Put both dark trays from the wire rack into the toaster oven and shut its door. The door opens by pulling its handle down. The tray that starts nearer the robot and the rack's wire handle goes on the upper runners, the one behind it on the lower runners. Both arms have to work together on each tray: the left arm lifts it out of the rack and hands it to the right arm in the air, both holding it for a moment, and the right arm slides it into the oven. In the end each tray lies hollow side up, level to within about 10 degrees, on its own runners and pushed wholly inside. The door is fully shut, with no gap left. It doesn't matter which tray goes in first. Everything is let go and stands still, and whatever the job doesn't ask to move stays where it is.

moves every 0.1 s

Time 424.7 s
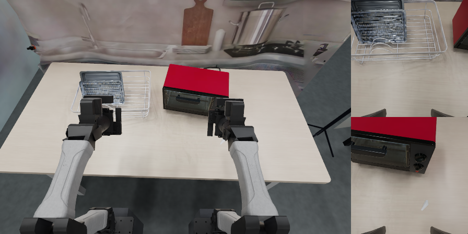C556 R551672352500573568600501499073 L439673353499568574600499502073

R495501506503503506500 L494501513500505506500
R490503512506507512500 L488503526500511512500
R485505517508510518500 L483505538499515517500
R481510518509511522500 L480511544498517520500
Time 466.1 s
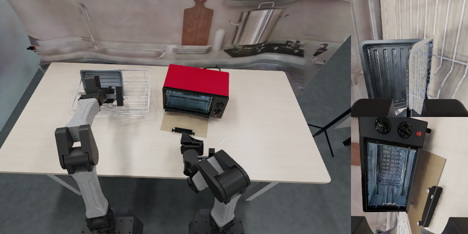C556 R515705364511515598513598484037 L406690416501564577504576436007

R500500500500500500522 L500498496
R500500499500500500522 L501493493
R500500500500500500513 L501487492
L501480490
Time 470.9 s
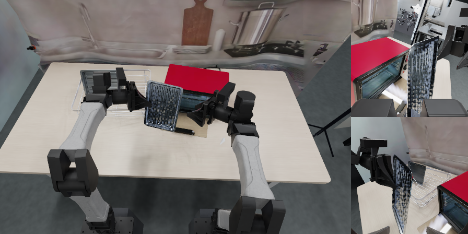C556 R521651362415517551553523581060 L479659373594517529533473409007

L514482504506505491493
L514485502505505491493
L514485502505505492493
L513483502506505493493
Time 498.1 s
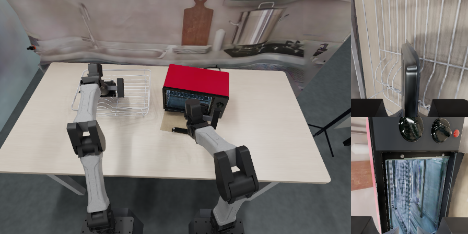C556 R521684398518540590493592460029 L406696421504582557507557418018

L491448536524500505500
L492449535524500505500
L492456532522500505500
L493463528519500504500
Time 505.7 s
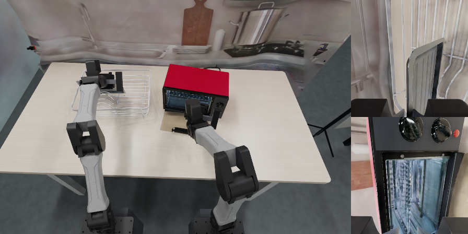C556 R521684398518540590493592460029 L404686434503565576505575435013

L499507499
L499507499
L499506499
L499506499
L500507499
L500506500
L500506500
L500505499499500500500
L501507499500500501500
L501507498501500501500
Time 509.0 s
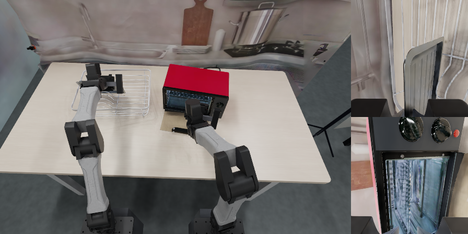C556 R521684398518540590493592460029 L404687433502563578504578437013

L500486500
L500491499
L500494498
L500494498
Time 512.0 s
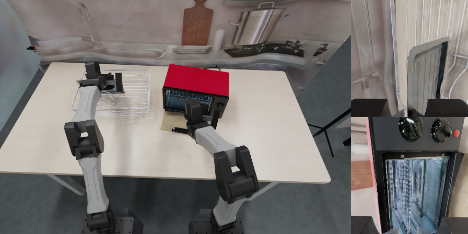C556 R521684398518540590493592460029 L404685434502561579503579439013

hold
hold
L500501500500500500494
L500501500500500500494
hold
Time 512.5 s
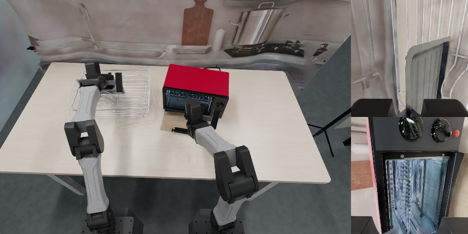C556 R521684398518540590493592460029 L403684434502561579503579439007

hold
hold
L501501500499500500493
L501501500499500500492
L500501499499500500493
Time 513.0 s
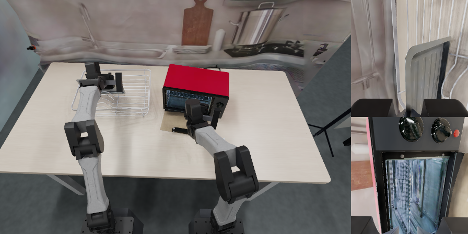C556 R521684398518540590493592460029 L403684434502561580503579439007

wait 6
L500497499
L500493498
L500487496501500500493
L500481496
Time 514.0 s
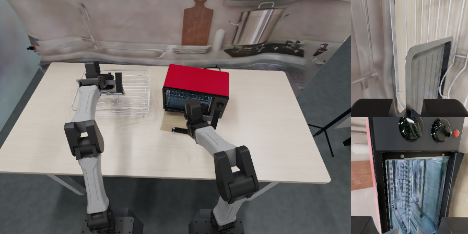C556 R521684398518540590493592460029 L404684433502562578503578438007

L500474495505500500493
L500466493506500500493
L500456491507500500493
L500447489509500500493
L500438488510500500493
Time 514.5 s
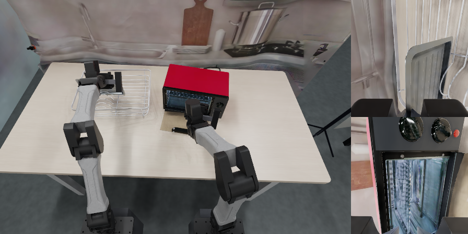C556 R521684398518540590493592460029 L404681432502562579503579438007

L500434487511500500493
L500434484511500500493
L500434482511500500493
L499434481511500500493
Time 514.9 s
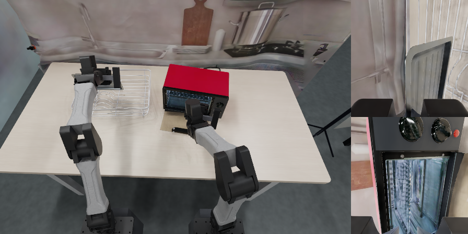C556 R521684398518540590493592460029 L404669429501557582503582443007

L499435481512500500493
L499449485510501499493
L499463490508501499493
L500476493505501499493
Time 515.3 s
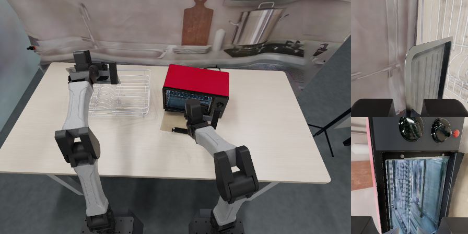C556 R521684398518540590493592460029 L403659426501552585502585448007

L501483495504501499493
L501484496504501499493
L501482497504501499493
L501482497505501499493
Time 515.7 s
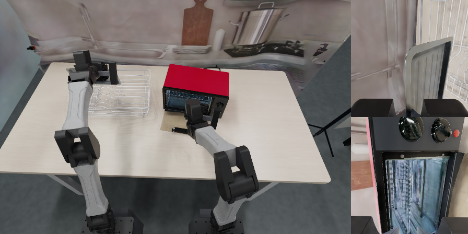C556 R521684398518540590493592460029 L404659426501553585503585447007

L500483497504500499493
L500484497504500499493
L500488499503500500493
L500495501
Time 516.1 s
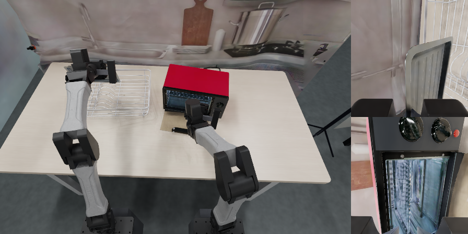C556 R521684398518540590493592460029 L404655425502550586503586449007

L499500503
L499502503
L499501503
L499501503
L499501503
L499501503
L499501503
L499501502
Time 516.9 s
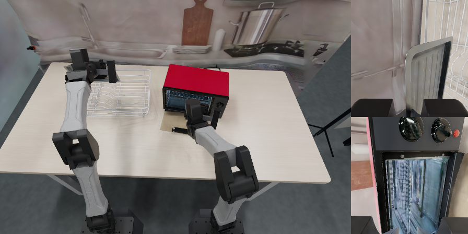C556 R521684398518540590493592460029 L404654425502550587503587450007

L500502502
L500502502
L500502502
L500503502
L500503501
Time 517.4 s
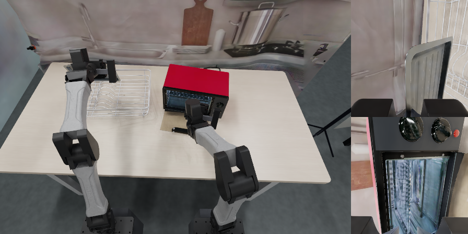C556 R521684397518540590493592460029 L404653425502549587503587451007

L500504501
L500505501
L500505501
R501496496502496497505 L508500490499500495493
R503494491504493494505 L516494478499500490493
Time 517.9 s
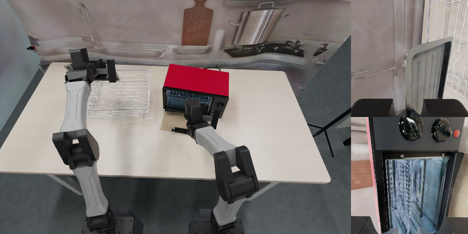C556 R520684397518540590494591460032 L404654425502549587504587451007

R504491486506489491500 L524490467498500485493
R504486489507491492500 L524484466499501487493
R505478491509490492505 L527470462502501487493
R504475491511489491505 L531467458502502486493
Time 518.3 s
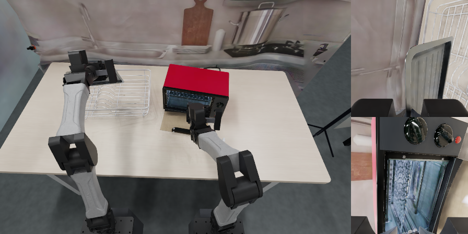C556 R522684393512537592505592462037 L407653418507550587516585450007

R504477487511487490500 L536472454500502483493
R504481491509490492500 L532480462499503486493
R503481490509489491505 L534488461496503484493
R503480488510487489505 L536495459494503483493
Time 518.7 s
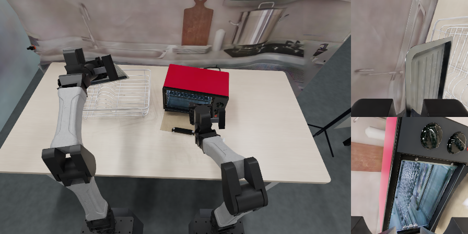C556 R523681389505531595516593468041 L415643409513544589527584454007

R504481485510487489500 L536500457492503482493
R505478483511485487500 L541499455491504479493
R504477482512484486500 L544497454492505478493
R502480485511486487500 L538499460492505481493
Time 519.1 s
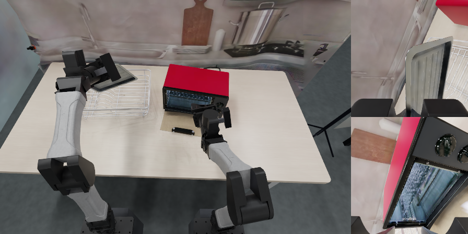C556 R525678385497526597528593476043 L422642402521544587539578451007

R503480483512484486508 L541504461491506480493
R503481480512482484508 L544507463489506477493
R504481476513480482510 L548515464486508475493
R503478475514479481500 L551518466485509474493
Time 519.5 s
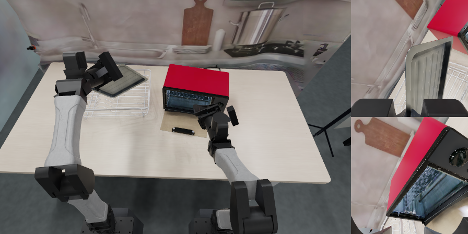C556 R528674380486519597543590489052 L432641395533543584551567446007

R499478476514478481507 L551520468485510474493
R497480477513478481500 L551520469484510473493
R496483478513477480500 L551518470485510473493
R495486478512477480500 L551515471486510473493
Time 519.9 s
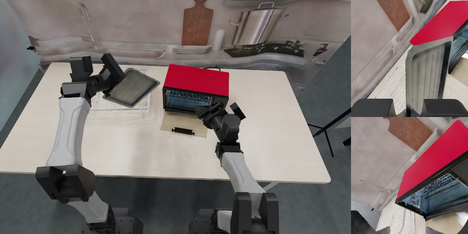C556 R530666374468510594559580512058 L447648389551543574561542433007

R493486480512478480500 L551511472487511474493
R491485481511478480500 L551506474489511474493
R490483483512478480500 L550503475490511473493
R491479485512478480500 L550503475491510473493
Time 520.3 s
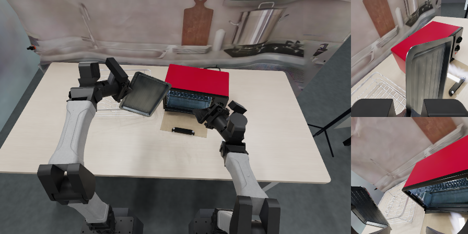C556 R529664370451509586567567532058 L459653385566538565564518425007

R493477485513479480500 L550502475491510473493
R493478485513479481500 L550500476491510473493
R493480484512479481500 L549498476492511473493
R493483485511481482500 L545496477493510475493
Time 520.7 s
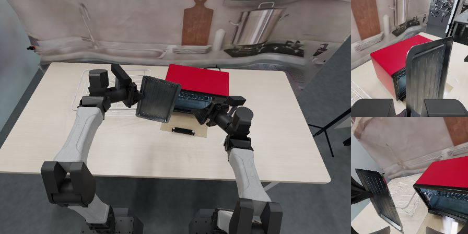C556 R527658367436509576569550552058 L472658381578527557560494420007

R495487487508485486500 L535492479495508480493
R496491488507487488500 L530489481496507483493
R498493490505489489500 L526488482497507485493
R499492491505490490500 L524491481497507486493
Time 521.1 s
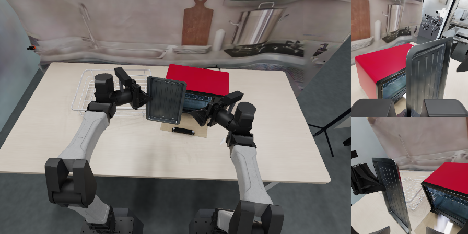C556 R525656365429512569567540563058 L479658380583518553556482419007

R499491493505491492500 L522495480496506488493
R500494495504493493500 L520496481496506490493
R501497496502495495500 L516495483497505493493
R501495496503494494500 L511495484499504495493
